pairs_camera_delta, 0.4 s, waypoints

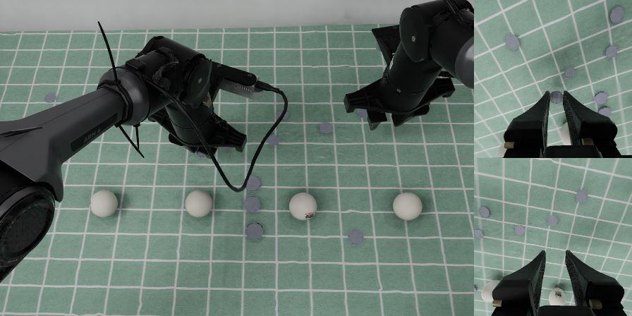R 222 -60 732, 4 38 93, 99 -16 2, 33. L -52 -18 750, 7 37 93, 93 32 -20, 20. Camera 689, -4 -47 -88

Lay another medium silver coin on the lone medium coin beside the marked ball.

R: position x=+34 y=-78 z=+59 rotation rx=+2.0 ry=+1.8 rz=+4.8 grip=-1 | L: position x=+115 y=+42 z=-66 rotation rx=+2.0 ry=+5.4 rz=+8.1 grip=-7
